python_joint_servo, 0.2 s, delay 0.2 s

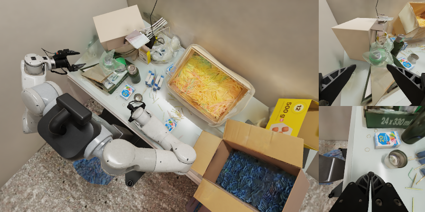R joints -32 -36 -20 -123 40 39 3, 206 -38 69, 4 45 -89, 100 -7 1, 0. L joints 130 -76 -150 -122 -8 29 -71, 252 406 232, 75 -31 -58, -37 -93 0, 82. Camera 153 -295 1231, 16 12 -98, 60 -80 0
right.servo_j([-0.553, -0.620, -0.348, -2.155, 0.693, 0.677, 0.050])
right.gripper.move(0.000)
left.servo_j([2.275, -1.322, -2.614, -2.121, -0.137, 0.500, -1.244])
left.gripper.move(0.082)

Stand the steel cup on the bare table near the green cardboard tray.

right.servo_j([-0.454, -0.753, -0.293, -2.114, 0.762, 0.860, 0.139])
right.gripper.move(0.026)
